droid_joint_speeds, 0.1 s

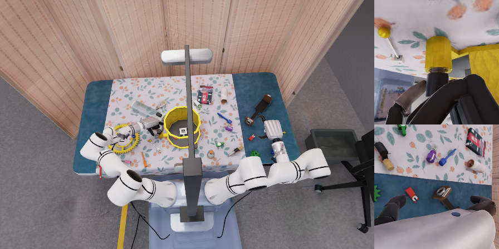R joints 6 -65 3 -90 -86 86 -5, 345 -414 182, 50 40 -77, 84 1 55, 102, tips -12 71 143, -18 159 148, -26 82 95, -39 82 75, -57 86 66. L joints -52 -82 -2 -54 124 49 -56, 406 162 69, -49 -59 -64, 77 -64 1, 28, tips 15 94 115, 38 126 140, 39 81 90, 54 82 79, 65 87 60. Camera -183 14 1245, 48 -2 -88, -6 -100 -2

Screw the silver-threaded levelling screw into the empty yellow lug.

[0.00, 0.00, 0.00, 0.00, 0.00, 0.00, 0.00, 0.00, 0.000, 0.000, 0.000, 0.000, 0.000, 0.000, 0.000, 0.000, 0.000, 0.000, 0.000, 0.000, 0.000, 0.000, 0.000, 0.01, -0.01, 0.00, 0.00, 0.00, 0.00, 0.03, 0.59, 0.000, 0.000, 0.000, 0.000, 0.000, 0.000, 0.000, 0.000, 0.000, 0.000, 0.000, 0.000, 0.000, 0.000, 0.000]
